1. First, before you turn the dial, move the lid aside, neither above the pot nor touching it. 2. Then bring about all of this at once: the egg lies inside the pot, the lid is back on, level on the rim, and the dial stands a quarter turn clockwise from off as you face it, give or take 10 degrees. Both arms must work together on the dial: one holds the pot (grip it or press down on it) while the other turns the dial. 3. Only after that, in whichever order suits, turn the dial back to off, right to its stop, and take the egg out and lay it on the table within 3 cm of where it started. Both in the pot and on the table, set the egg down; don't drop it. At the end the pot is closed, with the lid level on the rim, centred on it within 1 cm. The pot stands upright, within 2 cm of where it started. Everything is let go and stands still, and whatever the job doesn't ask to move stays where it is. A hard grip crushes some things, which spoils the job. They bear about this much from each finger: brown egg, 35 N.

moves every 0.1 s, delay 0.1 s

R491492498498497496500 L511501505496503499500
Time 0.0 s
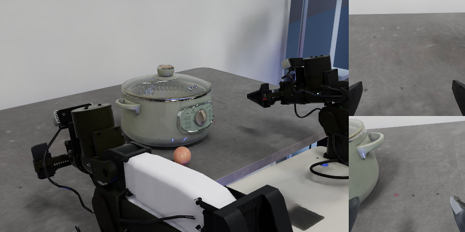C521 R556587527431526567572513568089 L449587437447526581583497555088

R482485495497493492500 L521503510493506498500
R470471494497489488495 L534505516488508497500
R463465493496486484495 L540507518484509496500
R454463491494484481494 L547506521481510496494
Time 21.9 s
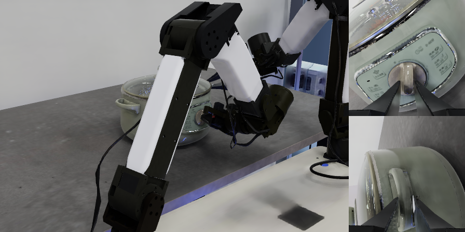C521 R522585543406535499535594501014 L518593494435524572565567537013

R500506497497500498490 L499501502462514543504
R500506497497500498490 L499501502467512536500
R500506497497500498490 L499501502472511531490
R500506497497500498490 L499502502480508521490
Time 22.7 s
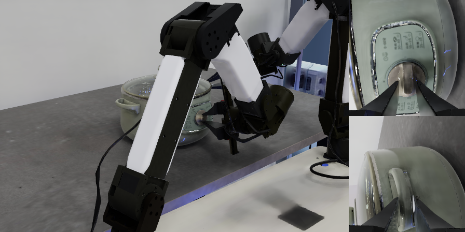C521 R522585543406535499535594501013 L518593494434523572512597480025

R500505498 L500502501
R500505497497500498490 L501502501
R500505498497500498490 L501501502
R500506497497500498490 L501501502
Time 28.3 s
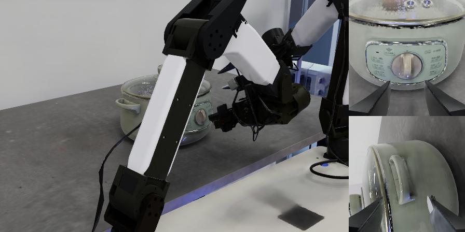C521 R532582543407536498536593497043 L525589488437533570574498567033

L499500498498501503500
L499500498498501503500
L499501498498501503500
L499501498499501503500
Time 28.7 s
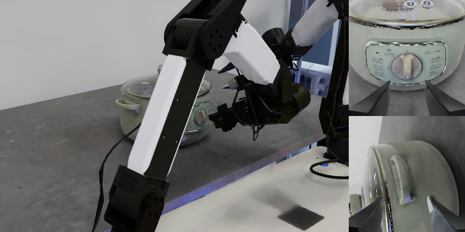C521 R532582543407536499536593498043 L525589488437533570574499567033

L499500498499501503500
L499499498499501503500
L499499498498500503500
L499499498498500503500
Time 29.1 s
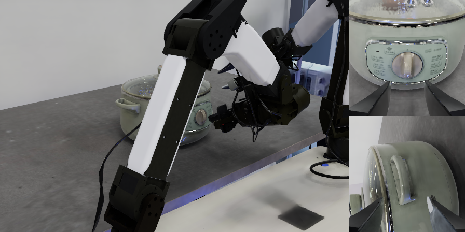C521 R532582543407536499536593498043 L525590488437533570574499567033

L499499498499501503500
L499501498499501503500
L499500498498501503500
L499499499499501503500
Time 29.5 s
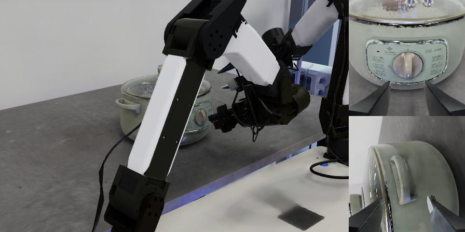C521 R532582543407536499536593498043 L524590488437533570574499567033

L499499499499501503500
R499496497505497497500 L492491496496506501506
R498492495511494495500 L483484493492511500506
R497489491518491490507 L475474493488518497509
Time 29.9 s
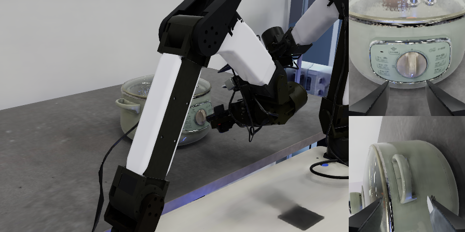C521 R532579542407538498537593506043 L521587486442537572578500563038

R497488488522489487507 L470471492485523498507
R494485484526486484509 L465470490482529498511
R492484482529485483506 L462473487480533498508
R486484479531484482508 L465480486480533498510
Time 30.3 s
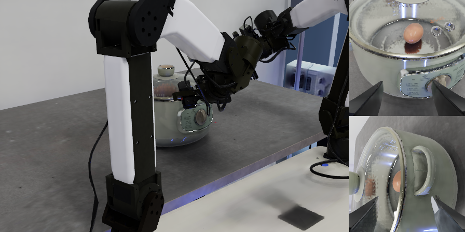C521 R528572536415553497547577543053 L506575482469556577593501536051

R481484479531484481506 L469488485481532499507
R474483477531485481508 L475496485483528500507
R471483477532485482506 L481496487487524500505
R469485479529487483507 L489498490491518500500
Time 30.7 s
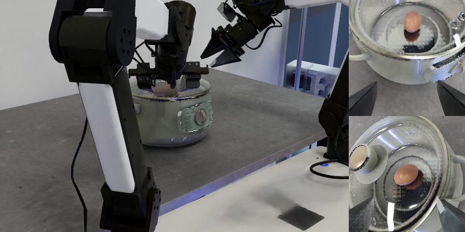C521 R517563526427569505545542579063 L494571478496571570600500505060

R469487481527489484505 L493498492494513500500
R474490485522492486505 L497499495497508501500
R479492488518493489500 L500498498499504501500
R487495494512496492500 L501498499
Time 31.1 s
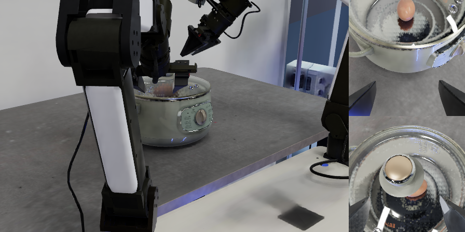C521 R505558519437576517536509593069 L492570476503575566600499495061

R492497496509498494500 L501498499
R498499499505500496500
R500501501502501498500
R501502502
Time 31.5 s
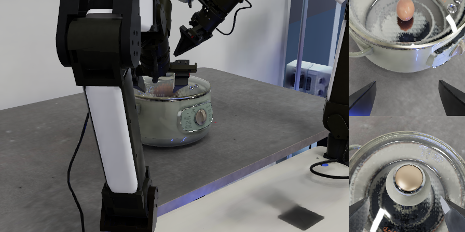C521 R503557517440577520533501595069 L492570476503575566600499495061

R501501501
R501501501
R501501501
R501501501
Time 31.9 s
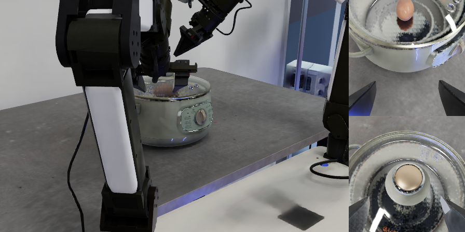C521 R503557517440577520533501594069 L492570476504575566600500494061

R501501501
hold
hold
hold
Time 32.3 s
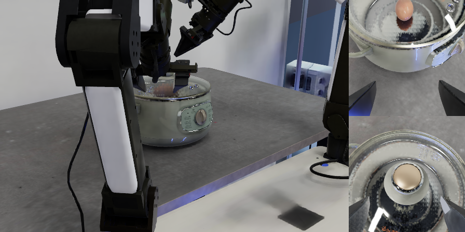C521 R503557517440577521533500594069 L493570476504575566600500494061

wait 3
R496506502
R491512504
R484520507
R480524510
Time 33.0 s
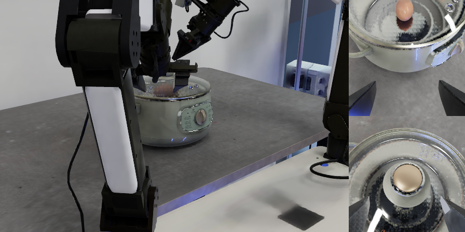C521 R501562518441578521534500594069 L493570476504575566600500494061

R481521510
R483517508
R488511506501500501496
R491508504
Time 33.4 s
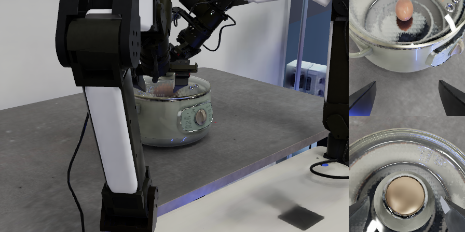C521 R495569521441578521534500594069 L493570476504575566600500494061

R495504503500500501460
R497502502500500501460
R498501502500500501460
R498501502500500500460
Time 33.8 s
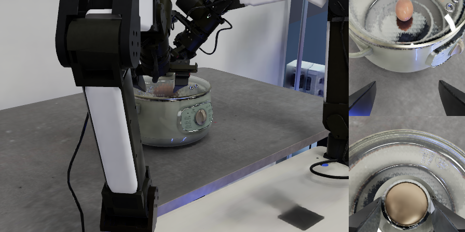C521 R494570521441578521534501594045 L493570476504575566600500494061

R498501502500500500460
R498502502500500501460
R497490502501500502490
R495479503502500504490
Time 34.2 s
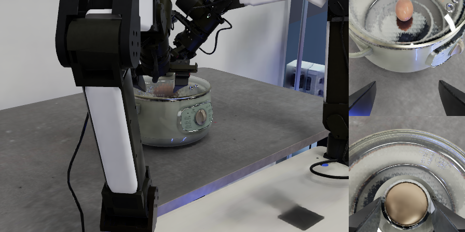C521 R494570521442578521534501594045 L493570476504575566600500494061

R497463507502501505490
R497448511503502508490
R513453527504508509490 L500501510497500500505
R530468540503514507490 L501503520495500501505
